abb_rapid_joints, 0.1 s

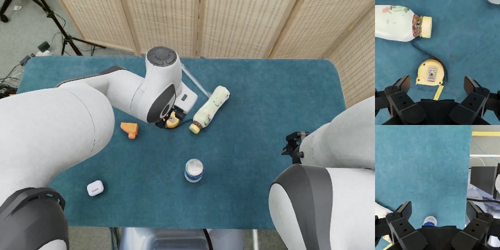R joints -1 -42 0 -154 -1 113 44, 329 -256 317, 1 -2 -100, -100 -1 -1, 85. L joints -5 25 -15 -116 10 140 49, 564 48 104, -1 0 -100, -87 50 1, 85. Camera 228 -19 855, 37 1 -93, 3 -100 0
T_ROB_R: MoveAbsJ [-1.0,-41.6,0.4,-154.0,-0.8,113.0,43.9], vmax, fine, tool0;
T_ROB_R: g_MoveTo 84.9;
T_ROB_L: MoveAbsJ [-5.4,25.0,-14.6,-116.4,9.6,140.1,48.6], vmax, fine, tool0;
T_ROB_L: g_MoveTo 84.8;

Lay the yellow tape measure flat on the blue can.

T_ROB_L: MoveAbsJ [-4.7,30.4,-14.3,-112.6,11.6,141.5,53.9], vmax, fine, tool0;
T_ROB_L: g_MoveTo 84.7;
